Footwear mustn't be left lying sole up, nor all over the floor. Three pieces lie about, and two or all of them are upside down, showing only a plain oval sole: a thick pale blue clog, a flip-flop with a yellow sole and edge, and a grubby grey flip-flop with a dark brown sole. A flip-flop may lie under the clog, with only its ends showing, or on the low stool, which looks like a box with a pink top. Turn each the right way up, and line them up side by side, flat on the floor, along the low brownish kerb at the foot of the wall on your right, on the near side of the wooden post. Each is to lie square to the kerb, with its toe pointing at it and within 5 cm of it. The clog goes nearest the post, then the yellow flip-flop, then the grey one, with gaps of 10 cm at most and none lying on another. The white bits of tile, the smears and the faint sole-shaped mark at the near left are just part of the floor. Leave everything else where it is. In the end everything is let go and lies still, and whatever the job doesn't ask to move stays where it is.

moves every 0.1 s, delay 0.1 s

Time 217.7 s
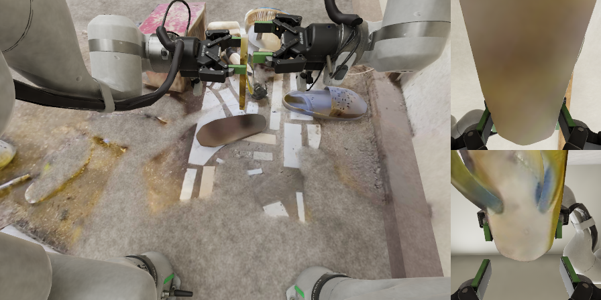C564 R506583356400500507493502400090e559515254 L510592357600500493507497600084e440517268

R490503500
R491505500
R492507500
R494506501
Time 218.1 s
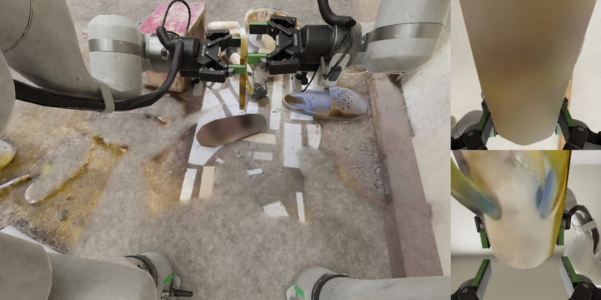C564 R503584355400500507493502400090e558515254 L510592357600500493507497600084e440517268

R496504502
R497503502
R498502502
R498502502
R498502502
R498502502
R498502502
R498502502
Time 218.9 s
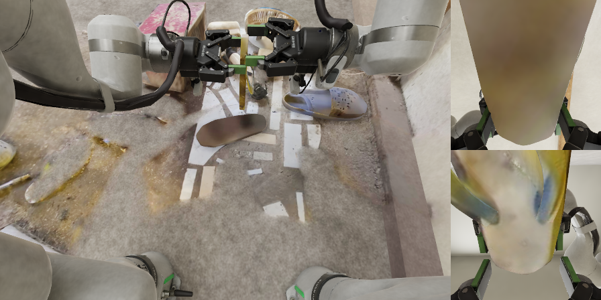C564 R503584355400500507493502400090e558515254 L510592357600500493507497600084e440517268

R499502503
R500502503
R502502503
R502502503
